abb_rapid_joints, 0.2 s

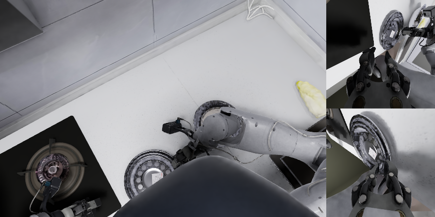R joints -70 -33 53 -117 9 31 58, 281 -114 40, 0 64 -77, 0 -77 -64, 12. L joints 70 -23 -59 -115 -25 17 -59, 298 170 110, 0 -70 -71, 1 -71 70, 24. Camera 172 3 938, 32 -20 -93, -52 -85 0
T_ROB_R: MoveAbsJ [-69.8,-33.4,53.0,-117.2,8.7,30.8,57.8], vmax, fine, tool0;
T_ROB_R: g_MoveTo 12.3;
T_ROB_L: MoveAbsJ [69.9,-22.6,-59.1,-115.4,-25.0,17.5,-58.7], vmax, fine, tool0;
T_ROB_L: g_MoveTo 23.6;

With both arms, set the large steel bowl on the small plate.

T_ROB_R: MoveAbsJ [-70.8,-30.6,55.0,-117.9,10.6,29.8,58.3], vmax, fine, tool0;
T_ROB_R: g_MoveTo 12.1;
T_ROB_L: MoveAbsJ [65.2,-29.6,-55.4,-115.3,-21.2,22.0,-59.8], vmax, fine, tool0;
T_ROB_L: g_MoveTo 24.2;
